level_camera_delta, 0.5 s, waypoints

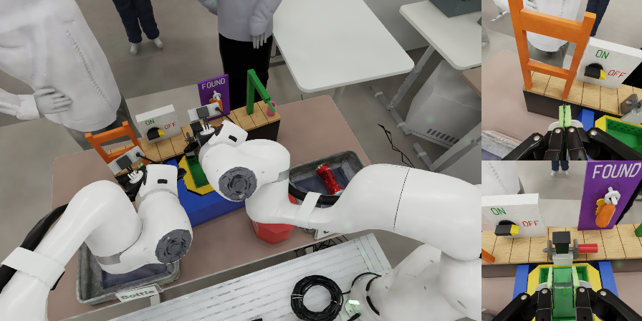R -109 687 472, -31 62 72, 92 0 39, 23. L -269 692 378, -44 50 74, 76 -22 61, 0. Camera 988, 0 86 50, 100 0 0

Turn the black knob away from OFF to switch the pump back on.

R507488485500500500519 L500500500500500500501
